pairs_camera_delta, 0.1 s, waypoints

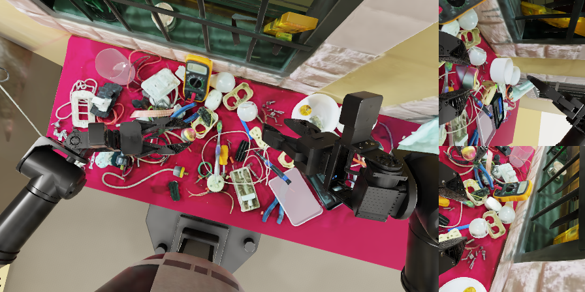R 129 -51 558, -39 -46 80, 92 -20 33, 55. L -81 -29 631, 98 -8 20, 10 99 -7, 36. Camera 760, -2 0 -100

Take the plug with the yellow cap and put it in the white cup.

R: position x=-43 y=+10 z=-25 rotation rx=-2.7 ry=-2.5 rz=+7.1 grip=+1 | L: position x=+66 y=-9 z=-21 rotation rx=+2.0 ry=+7.4 rz=+3.7 grip=-36
